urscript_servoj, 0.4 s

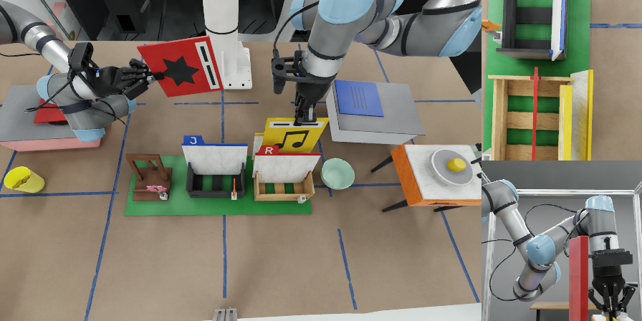R joints 39 -68 82 46 109 32, 389 -163 352, 1 99 17, 100 -1 1, 6. L joints -50 -131 -113 -65 -119 38, 506 208 297, 8 0 -100, -100 3 -8, 6. Camera 853 14 801, -42 6 -91, 5 100 4
servoj([0.6883, -1.1856, 1.4291, 0.8098, 1.9104, 0.5614]) # right
rq_move(238) # right
servoj([-0.8675, -2.2831, -1.9763, -1.1312, -2.0727, 0.6699]) # left
rq_move(238) # left

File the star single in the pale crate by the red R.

servoj([0.6827, -1.1841, 1.4254, 0.8148, 1.9043, 0.5608]) # right
rq_move(254) # right
servoj([-0.8526, -2.2702, -1.9595, -1.1636, -2.0656, 0.6574]) # left
rq_move(254) # left
